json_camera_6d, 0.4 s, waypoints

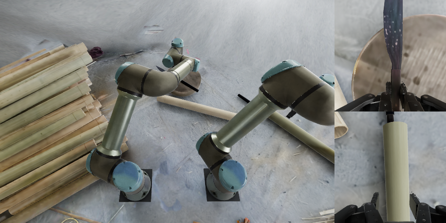R 790 17 1103, 2 54 84, 78 -54 33, 53. L 71 -263 1346, 3 53 84, 66 -64 38, 17. Camera 1107, -2 -54 -84
{"right": {"position": [0.790, 0.017, 1.103], "rotation": [-0.628, -0.647, 0.432, 0.778, -0.536, 0.328], "gripper": 0.053}, "left": {"position": [0.071, -0.263, 1.346], "rotation": [-0.747, -0.551, 0.372, 0.664, -0.641, 0.385], "gripper": 0.017}}

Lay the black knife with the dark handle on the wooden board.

{"right": {"position": [0.702, -0.054, 1.161], "rotation": [-0.615, -0.658, 0.434, 0.788, -0.527, 0.317], "gripper": 0.053}, "left": {"position": [0.102, -0.251, 1.366], "rotation": [-0.728, -0.565, 0.388, 0.685, -0.621, 0.380], "gripper": 0.000}}
